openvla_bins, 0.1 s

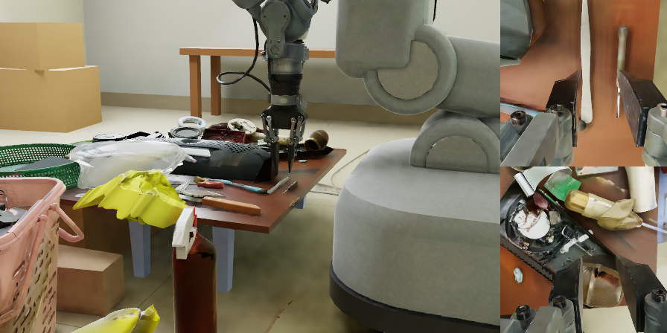R 108 -166 1440, 0 97 25, 36 -23 90, 25. L 68 0 1134, 0 97 24, 92 10 -39, 26. Camera 318, 0 -97 -24

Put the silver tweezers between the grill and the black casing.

128 128 128 128 128 128 66 126 129 128 128 128 128 64
